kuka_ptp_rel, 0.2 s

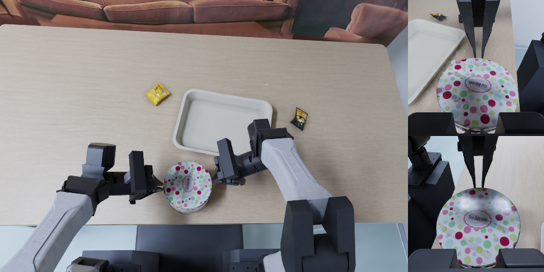R joints 5 96 60 -63 -56 -99, 248 -86 83, -15 82 -55, 99 16 -3, 12. L joints -7 73 38 -29 55 59, 228 71 90, 14 -85 -51, -99 -16 0, 12. Camera 51 -35 838, 41 -2 -91, -1 -100 2

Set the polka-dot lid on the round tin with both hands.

R: PTP_REL {A1 0.04, A2 0.65, A3 -1.05, A4 0.86, A5 -0.08, A6 -0.05}
R: GRIP(12.8)
L: PTP_REL {A1 0.11, A2 0.73, A3 -0.84, A4 1.17, A5 0.24, A6 0.67}
L: GRIP(12.0)
